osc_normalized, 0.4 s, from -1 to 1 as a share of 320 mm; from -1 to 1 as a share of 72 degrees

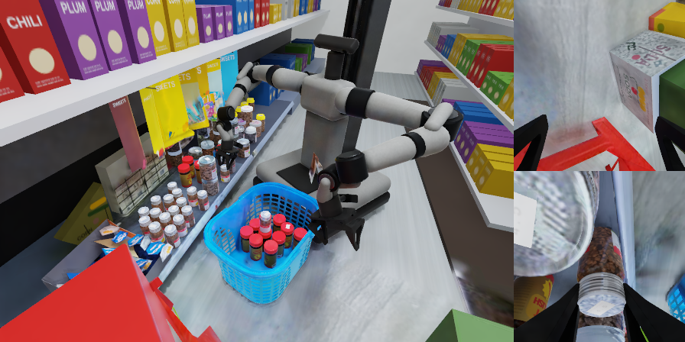R 339 -257 80, 23 11 -97, -42 91 0, 34. L 341 422 210, -5 47 -88, -22 86 47, 89. Camera 781 687 761, -45 -69 -56, -84 55 0

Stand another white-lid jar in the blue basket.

[0.013, 0.017, 0.027, 0.002, -0.001, 0.003, 1.00, 0.000, 0.000, 0.000, 0.000, 0.000, 0.000, -0.98]
